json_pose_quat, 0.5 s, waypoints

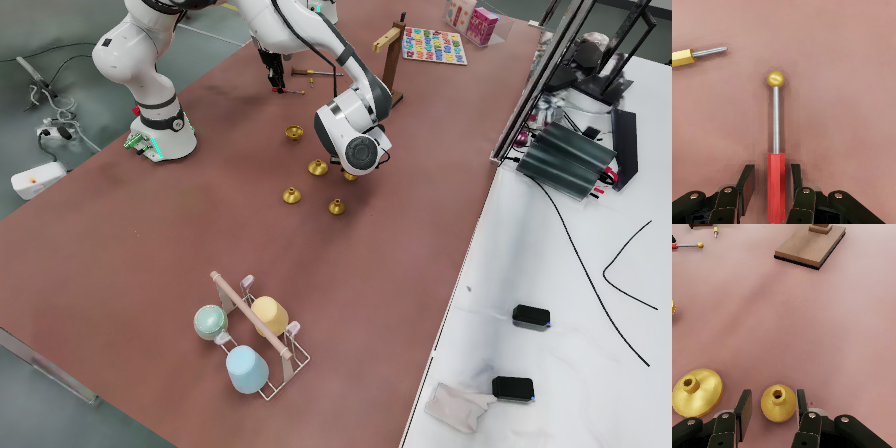R 582 -371 94, -26 66 -71, 93 37 0, 41. L 128 -63 17, 23 9 -97, 36 -93 0, 36. Camera 848 -1136 859, -22 56 -80, 89 45 7
{"right": {"position": [0.582, -0.371, 0.094], "rotation": [0.318, -0.518, -0.765, -0.214], "gripper": 0.041}, "left": {"position": [0.128, -0.063, 0.017], "rotation": [0.021, -0.975, -0.182, -0.122], "gripper": 0.036}}

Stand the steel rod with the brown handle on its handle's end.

{"right": {"position": [0.582, -0.371, 0.093], "rotation": [0.318, -0.517, -0.765, -0.214]}, "left": {"position": [0.128, -0.055, 0.054], "rotation": [0.015, -0.977, -0.188, -0.104], "gripper": 0.038}}
